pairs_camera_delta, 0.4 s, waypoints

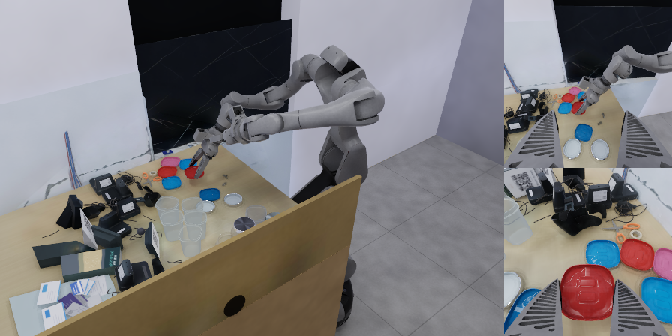R -277 13 2132, -53 80 28, -37 -52 77, 93. L -100 -124 1760, -34 2 94, 91 -23 34, 118. Camera 1294, 0 -83 -56

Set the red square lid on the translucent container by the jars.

R: position x=+22 y=-27 z=-51 rotation rx=-19.9 ry=+4.6 rz=-6.9 grip=-4 | L: position x=+0 y=+0 z=+0 rotation rx=-0.1 ry=+0.0 rz=+0.0 grip=+1
